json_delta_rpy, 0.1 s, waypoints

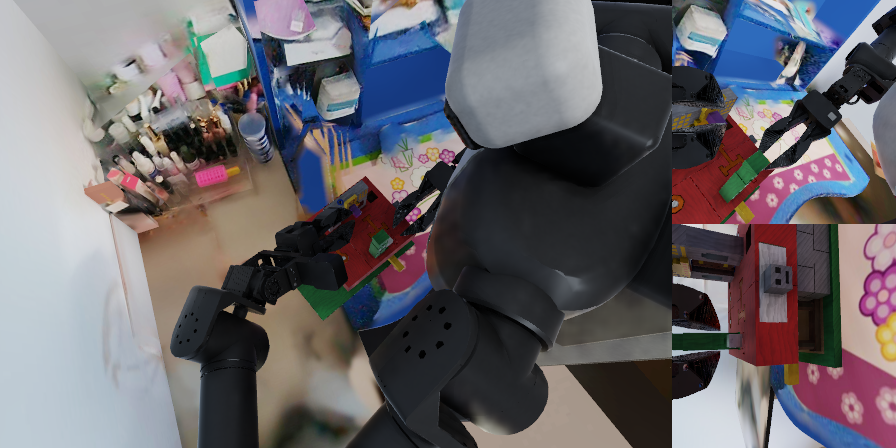R 147 -32 132, 30 81 -50, -94 35 1, 19. L 237 41 233, -22 -84 -50, -59 53 -62, 13. Camera 111 304 1000, 17 -30 -94, -86 -51 0

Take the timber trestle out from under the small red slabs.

{"right": {"position": {"x": -1.1, "y": -1.5, "z": 1.5}, "rotation": {"roll": 0.1, "pitch": 0.3, "yaw": -0.1}}, "left": {"position": {"x": -0.1, "y": -0.2, "z": -0.1}, "rotation": {"roll": 0.3, "pitch": -0.7, "yaw": 0.5}}}
